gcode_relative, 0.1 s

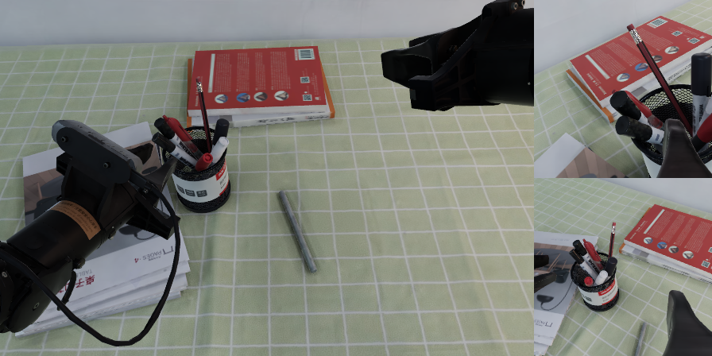R 328 -72 328, 68 55 -48, 59 -80 -9, 25. L 363 181 160, 88 -38 -29, -45 -85 -26, 27. Camera 21 32 558, 62 3 -78, 2 -100 -3

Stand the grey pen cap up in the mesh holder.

T2 G91 G1 X-2.8 Y0.9 Z1.0 A0.0 B0.0 C0.0 S28.5
